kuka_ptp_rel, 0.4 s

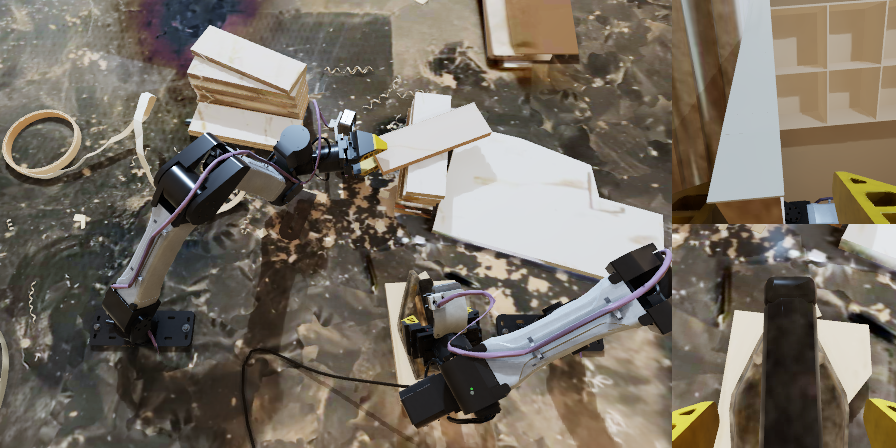R joints 116 91 63 -76 42 110, 1 -155 122, 68 13 -72, 20 -98 1, 69. L joints -43 140 75 70 41 -91, 348 -72 103, 10 -99 6, -4 6 100, 44. Camera -179 6 962, 39 1 -92, 1 -100 -1

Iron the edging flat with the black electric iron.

R: PTP_REL {A1 1.66, A2 -3.17, A3 5.59, A4 -6.87, A5 0.96, A6 2.35}
R: GRIP(69.9)
L: PTP_REL {A1 3.52, A2 -4.99, A3 -9.14, A4 3.86, A5 3.53, A6 -0.42}
L: GRIP(44.1)
